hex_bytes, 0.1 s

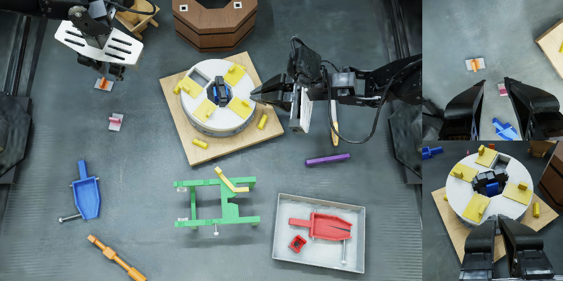R 84 646 318, -88 44 16, 18 -1 98, 1. L -202 640 365, -1 100 7, 94 3 -33, 26. Camera 722, 0 94 33, 100 0 0

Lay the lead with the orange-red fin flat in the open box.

800800800800800800F7F7F27B382F7F380A7E994C
